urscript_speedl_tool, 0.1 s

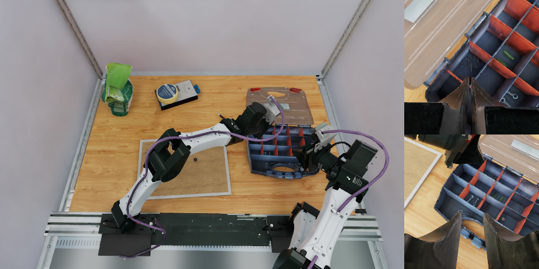R 310 744 359, -46 40 80, 87 -1 50, 30. L 243 860 516, 72 51 47, 55 0 -83, 2. Camera 969, -2 87 49, 100 2 0

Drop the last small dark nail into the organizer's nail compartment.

speedl(in_tool([0.000, 0.000, 0.000, 0.00, 0.00, 0.00]), a=5) # right
rq_move(169) # right
speedl(in_tool([0.016, 0.005, 0.047, -0.02, 0.18, 0.04]), a=5) # left
rq_move(255) # left
